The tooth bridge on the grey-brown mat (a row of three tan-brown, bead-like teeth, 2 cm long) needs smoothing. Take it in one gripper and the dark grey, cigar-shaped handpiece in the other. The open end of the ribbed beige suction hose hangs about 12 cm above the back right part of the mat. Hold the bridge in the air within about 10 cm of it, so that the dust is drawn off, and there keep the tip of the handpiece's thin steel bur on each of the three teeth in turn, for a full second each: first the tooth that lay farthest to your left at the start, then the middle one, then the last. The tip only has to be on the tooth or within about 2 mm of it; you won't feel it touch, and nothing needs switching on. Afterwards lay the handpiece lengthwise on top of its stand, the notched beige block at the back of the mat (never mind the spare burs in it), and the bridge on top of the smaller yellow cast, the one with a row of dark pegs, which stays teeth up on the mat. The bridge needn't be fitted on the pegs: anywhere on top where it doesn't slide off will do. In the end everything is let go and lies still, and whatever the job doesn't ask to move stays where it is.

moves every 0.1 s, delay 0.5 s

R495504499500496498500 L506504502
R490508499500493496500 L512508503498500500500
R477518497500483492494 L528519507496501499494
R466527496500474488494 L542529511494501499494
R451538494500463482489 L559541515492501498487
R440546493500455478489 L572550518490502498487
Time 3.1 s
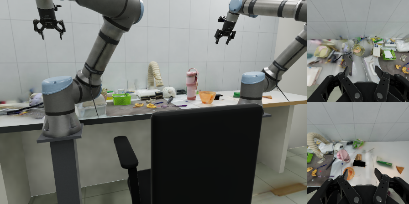C512 R626473611485588546595501530088 L359472530486587547595499530088

R432552491501449476489 L582556521489502497486
R428556490501445474490 L587560522488502497487
R426558490501444474489 L590561522488502497487
R425559490500443473489 L592562522488502497488
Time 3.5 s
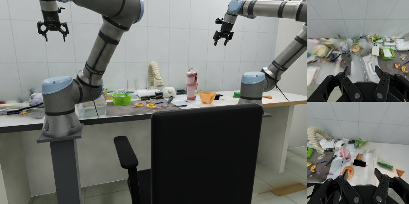C512 R621476610485588544591496541085 L364476531487589544595499530085

R424559490500443473489 L593563522488502497487
R424559489500443473489 L593563522488502498487
R424559489500442473489 L593563522488502498487
R425559489501442473489 L593563522487502498487
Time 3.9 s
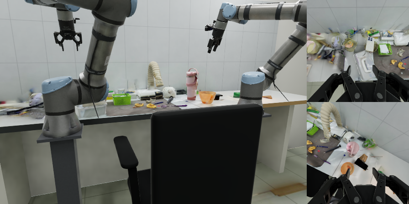C512 R606488608485591538565480573074 L383488536490593537596499528072

R425559490501442473489 L593564522487502497487
R425559490501442472489 L594564522487502497488
R425561490501443473489 L592565522488502497488
R425561491500444473490 L590567522489502498489
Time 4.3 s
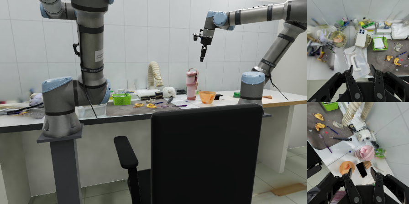C512 R588502606490594532519471594063 L405503542493596527596499527059

R427566491500448475492 L584572520490502498493
R430572491500451476493 L579577519490502498494
R434579492500455479500 L573582518491501498500
R438585492500459481500 L568586517492501498500
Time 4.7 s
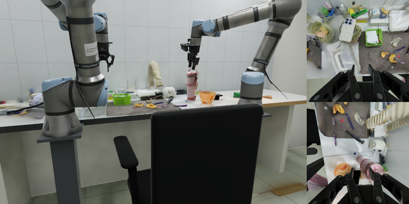C512 R570516604497596529467472590052 L427519547496599516597500525047

R444584493500465484500 L560582515494501498500
R450580494500470486500 L554577513495501499500
R460566495500478490500 L543562510496501499500
R468554496501484493500 L534549508
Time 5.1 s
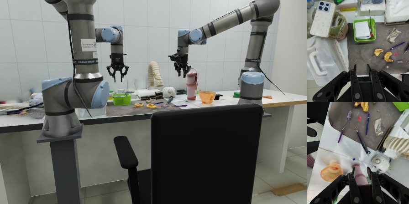C512 R552532602505596529427484566043 L447536552498600507597500524038

R477538497501490496500 L523534506
R484525498501494498500 L516523504
R490515499500497499500 L510513503
R494508499 L506507502
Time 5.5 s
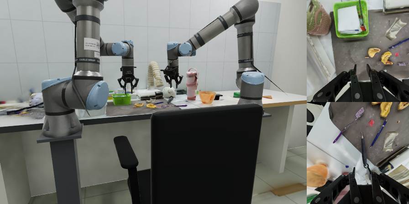C512 R539552600509595531409496540042 L462555555499600502597500523037

R497504500 L503503502
R498502500 L502502501
L501501501
hold
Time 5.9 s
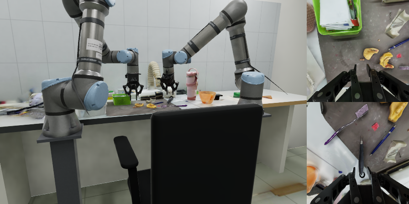C512 R533562600510594532405500531042 L468565557500600500597500522037

hold
R499504501 L501504500
R500508502 L501508499
R501517504 L501517498
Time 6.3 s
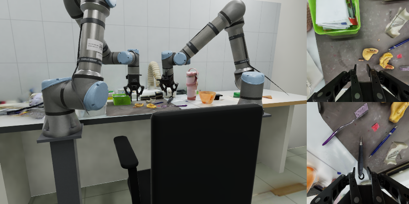C512 R532564600510594532405500530042 L469566557500600500597500522037

R502526506500501500500 L501525496500499500500
R504532507 L501528497
R504534508 L500529498
R504529508 L500525500
R504524507 L499521502
R503517505 L499515503
R503512503 L499510503
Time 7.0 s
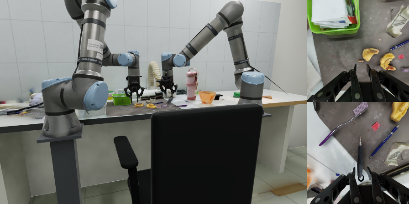C512 R531567600510594532405500530042 L469569557500600500597500522037

R502507502 L499506502
R502504501 L499504502
R502502500 L499502501
R502501500
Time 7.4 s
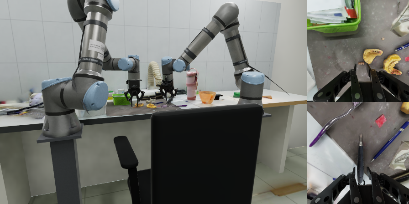C512 R532574602510594532405500531042 L469575557500600500597500523037

hold
hold
hold
hold
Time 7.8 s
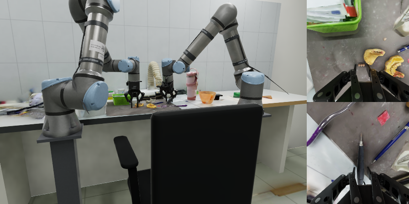C512 R532576603510594532405500531042 L469577557500600500597500523037

hold
hold
hold
R499500500500501500460 L500499500500500500463
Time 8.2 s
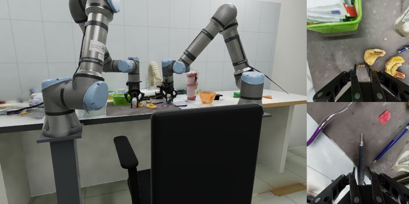C512 R533577603511594532405500531042 L469578557500600500597500523037

R499500500500501500460 L500499500500500500463
R499500500500501500460 L500499500500500500463
hold
R499500500500500500473 L500500500500500500478
R499500500500500500475 L500500500500500500478
R499500500500500500475 L500500500500500500478
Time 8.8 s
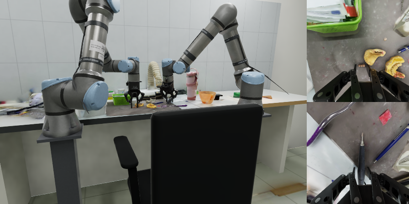C512 R533577603511594532405500531042 L469578557500600500597500523037

R500500500500500500475
hold
hold
hold
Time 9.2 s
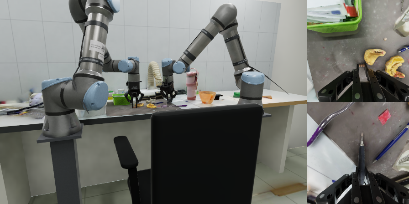C512 R533576603511594532405500532025 L469578557500600500597500523022

hold
R501498499 L500496500
R502495498 L500492500
R505488496500502500490 L502482502502501500490
R508481494500504500490 L504474503503503499490
R514476496499513501490 L513469512508510497490
R519473498497521502490 L521466519513516495490
R525474504496534504490 L534470532521526493490
R529474510494544506490 L544473543528534490490
R528477514494549506490 L553478551533540489490
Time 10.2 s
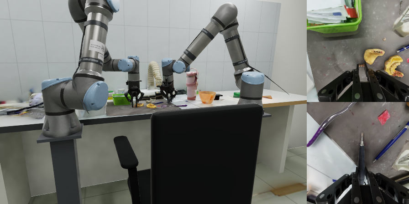C512 R533575603511594532405500532025 L469576558500600500597500523022

R526479517494552507490 L558481555536544488490
R519481518494548506490 L561484557538546488490
R512482518495544506490 L562484558539547487490
R505484516495536505490 L562485557539547487490
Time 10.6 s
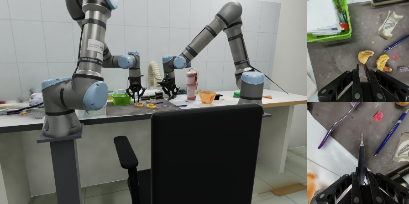C512 R537570602515595528412500547025 L474568562504599510599495511022

R499487514496529504490 L562485556538546488490
R498491511497521502490 L558486552535541489490
R497494508498514501490 L554488546531536491490
R498497505499509501490 L545492536523527493490
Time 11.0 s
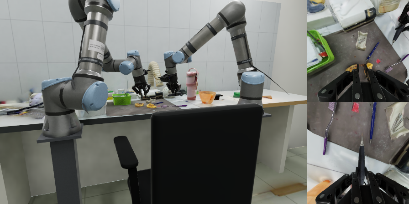C512 R544565606519597516438499578025 L487563575522592533595487473022

R498498503499505500490 L537496527516519495490
L527499518509512497490
L520500511505506498490
L513501506502503499490
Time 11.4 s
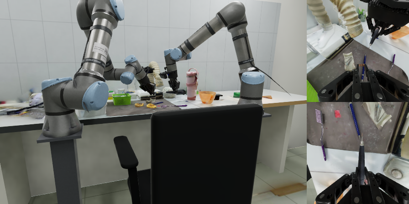C512 R544561609518598508460500592025 L502560589547575546577492436022

L508501503
L505501501
L503501500
L502502500
